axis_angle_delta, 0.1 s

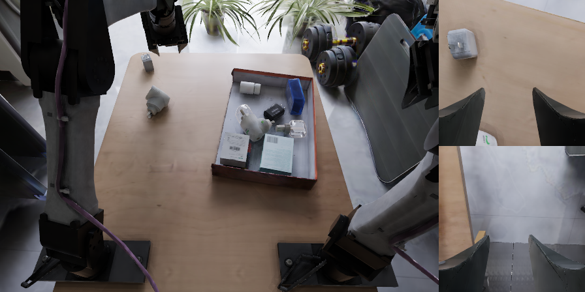R 273 -402 171, 40 0 -92, 0 -100 0, 44. L 546 142 98, 62 16 -77, 25 -97 0, 55. Camera -107 -14 547, 58 1 -82, 1 -100 0

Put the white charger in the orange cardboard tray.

right position: 0.0 0.0 0.0; rotation: 0.40 0.88 -0.26 0.1; gripper: 4.5
left position: 2.7 6.3 0.6; rotation: 0.20 -0.41 0.89 7.4; gripper: 5.4
